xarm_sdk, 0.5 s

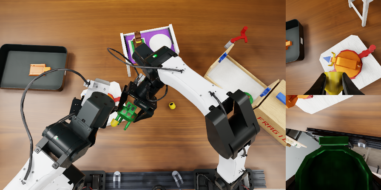R 206 70 152, -53 58 -62, -44 -81 -38, 64. L 234 167 214, 69 5 -73, -22 -94 -27, 20. Camera 29 22 903, 30 0 -95, -1 -100 0
right.set_servo_cartesian([205.6, 70.4, 151.7, -148.2, 43.1, -5.5])
right.set_gripper_position(570)
left.set_servo_cartesian([234.4, 166.6, 214.5, -159.4, -39.2, -26.4])
left.set_gripper_position(174)

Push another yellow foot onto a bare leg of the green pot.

right.set_gripper_position(458)
left.set_servo_cartesian([177.6, 152.4, 218.8, -151.5, -42.2, -36.8])
left.set_gripper_position(61)
